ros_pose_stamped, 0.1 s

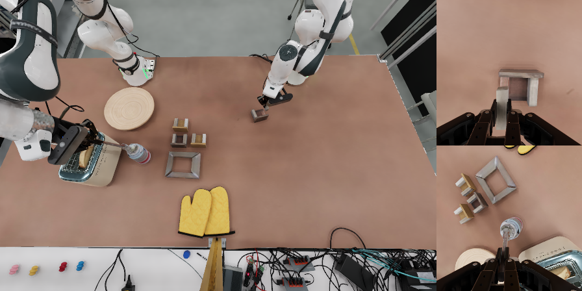R 590 -427 341, -16 17 -97, 81 -54 -23, 8. L 266 290 89, 1 0 -100, 29 -96 0, 17. Camera 828 28 931, -35 -1 -94, 0 100 -1
right_pose: {position: {x: 0.5898, y: -0.4271, z: 0.3412}, orientation: {x: -0.878, y: -0.464, z: 0.031, w: 0.113}}
right_gripper: {position: 0.0078}
left_pose: {position: {x: 0.2661, y: 0.2904, z: 0.0894}, orientation: {x: 0.989, y: 0.146, z: 0.005, w: 0.001}}
left_gripper: {position: 0.0171}

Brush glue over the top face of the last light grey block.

right_pose: {position: {x: 0.5900, y: -0.4263, z: 0.3338}, orientation: {x: -0.878, y: -0.465, z: 0.031, w: 0.113}}
right_gripper: {position: 0.0000}
left_pose: {position: {x: 0.2650, y: 0.2896, z: 0.0890}, orientation: {x: 0.989, y: 0.145, z: 0.004, w: 0.000}}
left_gripper: {position: 0.0001}
